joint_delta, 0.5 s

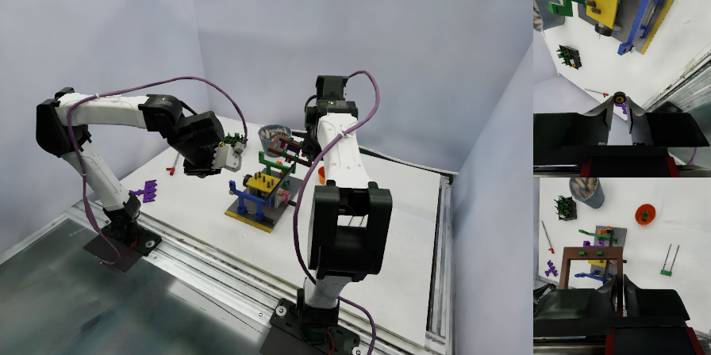R joints 22 76 81 -48 -2 19, 319 -153 261, 65 31 -69, 18 -95 -26, 11. L joints -63 77 74 -69 -26 14, 188 126 196, 51 -4 -86, -82 -32 -47, 25. Camera -290 -340 692, 68 37 -63, 47 -88 -1

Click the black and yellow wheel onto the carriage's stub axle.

R573615614414573689489 L388606674452307468475
